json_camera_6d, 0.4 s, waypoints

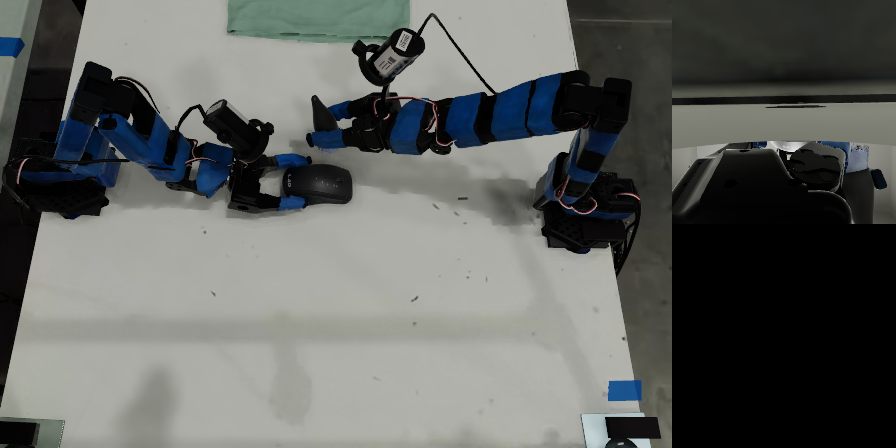R -12 -127 663, -88 -12 45, 35 -81 47, 35. L -49 -46 693, 93 21 29, 10 -94 32, 49. Camera 657, 3 -34 -94
{"right": {"position": [-0.012, -0.127, 0.663], "rotation": [-0.312, -0.576, -0.756, 0.348, -0.810, 0.473], "gripper": 0.035}, "left": {"position": [-0.049, -0.046, 0.693], "rotation": [-0.344, 0.272, 0.899, 0.105, -0.940, 0.325], "gripper": 0.049}}

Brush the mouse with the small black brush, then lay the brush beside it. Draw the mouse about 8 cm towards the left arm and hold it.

{"right": {"position": [-0.016, -0.093, 0.638], "rotation": [-0.329, -0.443, -0.834, 0.211, -0.895, 0.392], "gripper": 0.019}, "left": {"position": [-0.048, -0.050, 0.693], "rotation": [-0.343, 0.272, 0.899, 0.104, -0.940, 0.325], "gripper": 0.034}}
